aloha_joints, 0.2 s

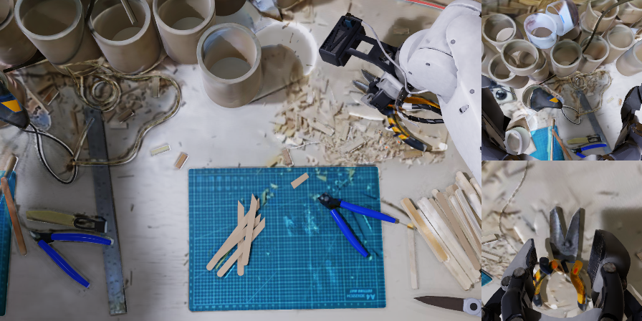R joints -45 -68 53 -61 -59 -36 72, 496 -207 23, 12 17 -98, 82 -58 -1, 57. L joints 82 -51 -110 -126 35 -3 -73, 457 335 372, 78 -24 -57, -28 -96 2, 120. Camera 218 20 952, 17 -1 -98, -3 -100 0
[1.422, -0.884, -1.913, -2.191, 0.608, -0.050, -1.279, 1.00, -0.781, -1.187, 0.934, -1.056, -1.028, -0.624, 1.254, 0.47]

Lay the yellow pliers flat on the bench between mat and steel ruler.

[1.422, -0.884, -1.913, -2.191, 0.608, -0.050, -1.279, 1.00, -0.776, -1.189, 0.922, -1.030, -1.039, -0.634, 1.228, 0.47]
